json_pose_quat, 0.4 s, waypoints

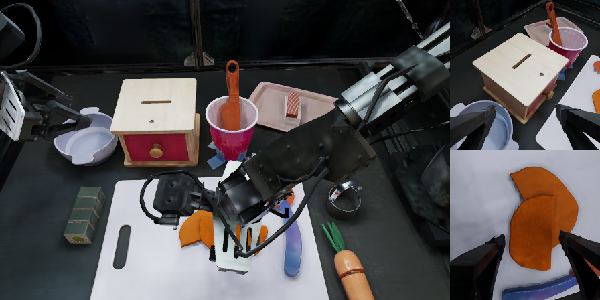R -68 -49 44, 20 20 -96, 97 -16 17, 63. L 88 183 177, 49 -66 -57, -78 -62 5, 63. Camera -315 -37 537, 65 -3 -76, -4 -100 0
{"right": {"position": [-0.068, -0.049, 0.044], "rotation": [0.009, -0.748, -0.648, -0.142], "gripper": 0.063}, "left": {"position": [0.088, 0.183, 0.177], "rotation": [0.223, 0.803, -0.371, 0.409], "gripper": 0.063}}

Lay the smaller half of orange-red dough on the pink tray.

{"right": {"position": [-0.065, -0.055, 0.026], "rotation": [-0.005, -0.749, -0.648, -0.139]}, "left": {"position": [0.087, 0.183, 0.177]}}
